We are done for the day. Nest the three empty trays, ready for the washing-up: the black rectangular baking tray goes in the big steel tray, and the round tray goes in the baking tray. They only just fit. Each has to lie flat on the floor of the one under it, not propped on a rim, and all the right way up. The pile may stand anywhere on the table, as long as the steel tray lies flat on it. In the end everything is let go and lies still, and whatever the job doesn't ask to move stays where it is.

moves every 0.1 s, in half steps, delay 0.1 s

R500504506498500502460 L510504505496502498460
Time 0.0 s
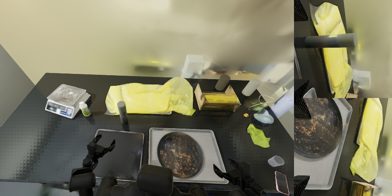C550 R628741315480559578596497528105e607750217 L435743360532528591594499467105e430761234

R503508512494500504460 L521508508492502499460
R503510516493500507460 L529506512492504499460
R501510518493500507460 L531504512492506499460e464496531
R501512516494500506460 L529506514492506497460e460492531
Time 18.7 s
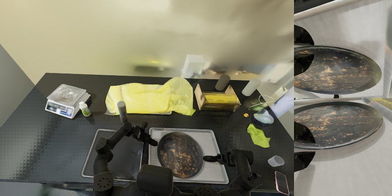C550 R631805337429567520565574482017e636718276 L529801365572567484565426481017e436735325

L498506500
L500506500498502500500
L502506500
L504506500
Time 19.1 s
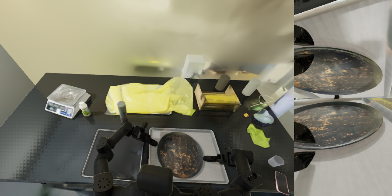C550 R631805337429567520565574482017e636718276 L529802365572567483565426481017e437735325

L504506498
L504506498
L504506498
L504508498498500500500
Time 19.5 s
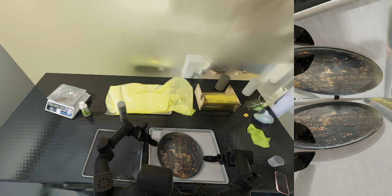C550 R631805337429567520565574482017e636718276 L530802365572567482565426481017e438734325

L504508498
L502508498
L502506498
L504506498498502500500
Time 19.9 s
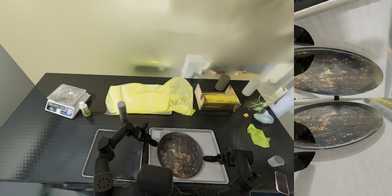C550 R631805337429567520565574482017e636718276 L531803365572567482565426482017e439735326

L504506498
L502504500
R498502500 L502504500
R498504502 L504506498
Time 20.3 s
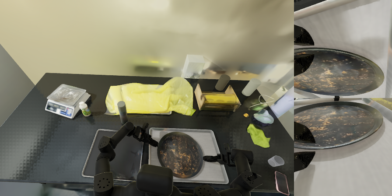C550 R631805337429567520565574482017e636719276 L531804365572567481564426482017e441734326

R498504502 L504506498
R496504502 L504506498
R494504500 L504506498
R494506500 L504508498
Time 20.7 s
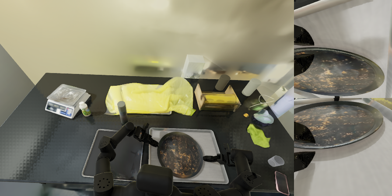C550 R631805337429567520565574482017e636719276 L532805364572567481564426482017e441735326

R494504500 L504508498
R496504502 L504506498
R494504502 L504506498
R494504502 L504508498
